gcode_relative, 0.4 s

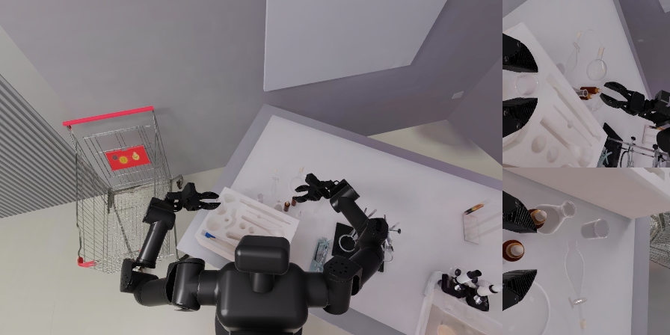R 553 -204 121, 23 65 -73, 94 -34 0, 44. L 442 215 266, 27 -81 -53, -95 -30 -2, 31. Camera -127 19 1478, 53 2 -85, 2 -100 -1

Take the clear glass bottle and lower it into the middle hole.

T1 G91 G1 X0.7 Y-0.6 Z-44.9 A0.0 B0.0 C0.0 S41.2
T2 G91 G1 X0.8 Y0.0 Z-57.5 A0.0 B0.0 C0.0 S20.6
